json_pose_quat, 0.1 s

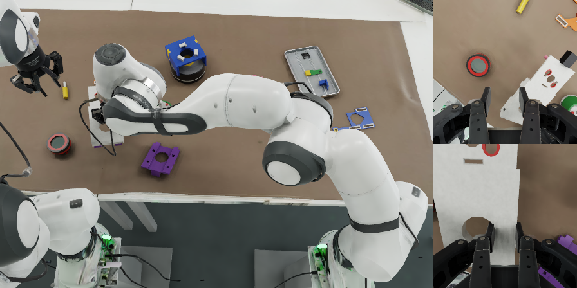R 338 322 99, 1 20 -98, 27 -94 -19, 30. L 366 478 246, 0 0 -100, 73 -68 0, 42. Camera -181 9 1031, 44 0 -90, 3 -100 2
{"right": {"position": [0.338, 0.322, 0.099], "rotation": [0.100, -0.986, -0.133, -0.019], "gripper": 0.030}, "left": {"position": [0.366, 0.478, 0.246], "rotation": [0.001, -0.918, -0.397, 0.001], "gripper": 0.042}}

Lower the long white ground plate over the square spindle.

{"right": {"position": [0.337, 0.281, 0.128], "rotation": [0.169, -0.985, -0.042, -0.011], "gripper": 0.000}, "left": {"rotation": [0.001, -0.918, -0.397, 0.002], "gripper": 0.041}}
